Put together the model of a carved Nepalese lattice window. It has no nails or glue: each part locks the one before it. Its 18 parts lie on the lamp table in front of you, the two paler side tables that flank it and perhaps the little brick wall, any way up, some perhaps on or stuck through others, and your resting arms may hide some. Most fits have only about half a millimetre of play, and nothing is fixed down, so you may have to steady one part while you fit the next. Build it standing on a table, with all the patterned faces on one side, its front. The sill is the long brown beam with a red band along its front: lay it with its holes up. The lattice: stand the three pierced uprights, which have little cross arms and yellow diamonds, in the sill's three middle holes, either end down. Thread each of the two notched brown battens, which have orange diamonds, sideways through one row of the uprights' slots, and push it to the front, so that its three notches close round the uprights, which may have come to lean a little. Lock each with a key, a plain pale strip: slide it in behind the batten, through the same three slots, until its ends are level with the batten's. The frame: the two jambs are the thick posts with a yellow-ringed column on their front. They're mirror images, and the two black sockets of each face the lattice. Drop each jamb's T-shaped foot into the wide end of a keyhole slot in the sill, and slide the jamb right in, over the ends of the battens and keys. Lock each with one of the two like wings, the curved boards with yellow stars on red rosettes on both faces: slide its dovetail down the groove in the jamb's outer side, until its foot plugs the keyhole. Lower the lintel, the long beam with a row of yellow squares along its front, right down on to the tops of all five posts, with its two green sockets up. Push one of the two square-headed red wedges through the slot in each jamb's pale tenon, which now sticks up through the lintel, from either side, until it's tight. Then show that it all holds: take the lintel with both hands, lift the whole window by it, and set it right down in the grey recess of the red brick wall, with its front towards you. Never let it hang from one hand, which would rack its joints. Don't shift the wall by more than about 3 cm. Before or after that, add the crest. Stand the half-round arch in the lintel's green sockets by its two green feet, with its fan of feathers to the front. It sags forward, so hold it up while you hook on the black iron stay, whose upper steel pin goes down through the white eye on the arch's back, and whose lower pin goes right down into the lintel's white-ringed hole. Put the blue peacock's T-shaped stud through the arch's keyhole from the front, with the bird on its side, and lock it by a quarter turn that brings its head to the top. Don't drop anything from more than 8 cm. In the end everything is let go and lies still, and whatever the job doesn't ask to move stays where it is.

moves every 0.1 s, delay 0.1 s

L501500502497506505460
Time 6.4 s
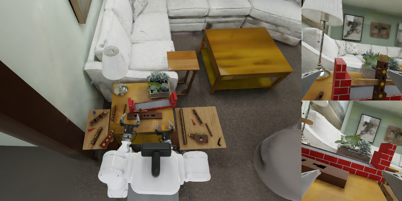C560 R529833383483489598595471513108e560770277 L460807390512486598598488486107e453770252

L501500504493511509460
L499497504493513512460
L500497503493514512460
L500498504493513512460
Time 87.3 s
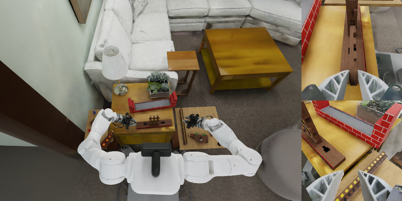C560 R572812380445568548566501575031e626714282 L469830379570571506510499400013e410745302

L505500500
L505500500
L503500500
hold
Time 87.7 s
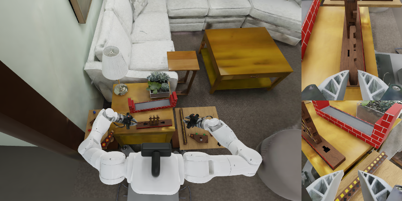C560 R572812380445568548566501575031e626714282 L470830379570571506509499400013e410745302

hold
L501501501500500500509
L502500503
L504500503
L506500502
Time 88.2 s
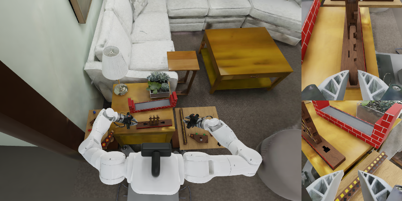C560 R572812380445568548566501575031e626714282 L471830379570571506509499400013e411745303

L506501500
L507500500
L507501500
L507501500
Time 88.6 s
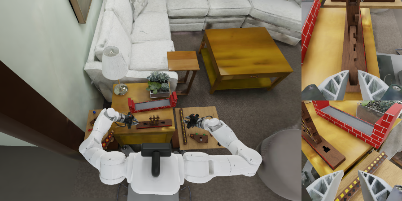C560 R572812380445568548566501575031e626714282 L473830380570571506510499400013e411746303

L507501500
L508500501
L507500501
L507500500
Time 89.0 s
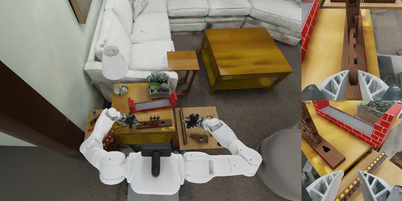C560 R572812380445568548566501575031e626714282 L476830380570571506509499400013e412746303

L507500500
L507500500
L507500500
L507500500
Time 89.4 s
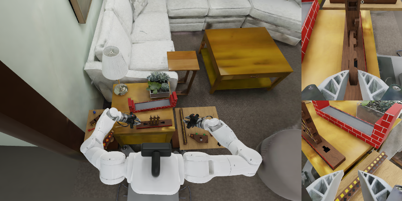C560 R572812380445568548566501575031e626714282 L478830380570571506509499400013e413747304

L507500501
L507500501
L508500501
L507500500
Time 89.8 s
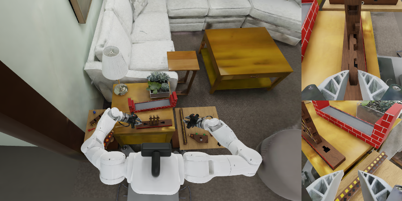C560 R572812380445568548566501575031e626714282 L480830380570571506510499400013e414747304

L507500500
L507500501
L507500500
L507500501
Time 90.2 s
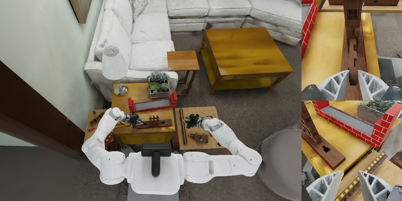C560 R572812380445568548566501575031e626714282 L483830381570571506509499400013e414748304

L508500501
L507499500
L506499500
L507500501
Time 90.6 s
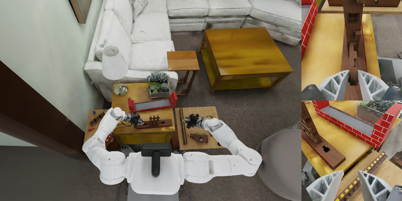C560 R572812380445568548566501575031e626714282 L485830381570571506509499400013e415748305

L507500500
L507500501
L508500501
L507500500
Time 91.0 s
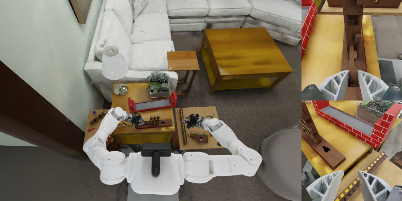C560 R572812380445568548566501575031e626714282 L488830381570571506509499400013e416748305

L506500500
L507500501
L507500501
L507500501
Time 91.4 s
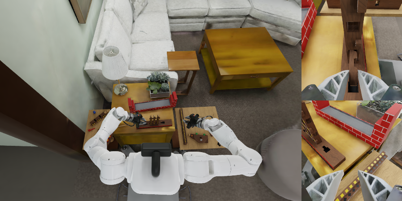C560 R572812380445568548566501575031e626714282 L490830381570571506509499400013e417749306

L507500500
L506500500
L506500500
L507500501
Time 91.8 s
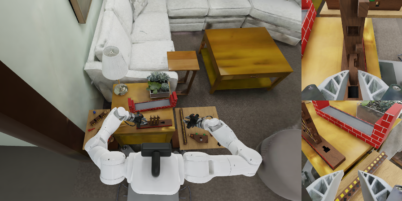C560 R572812380445568548566501575031e626714282 L492830381570571506509499400013e418749306

L506500501
L507500500
L507500501
L506500500
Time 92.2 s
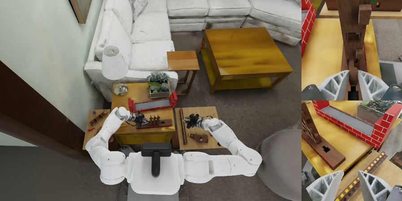C560 R572812380445568548566501575031e626714282 L495830382570571506509499400013e419750307

L506500500
L507500501
L507500500
L503500500
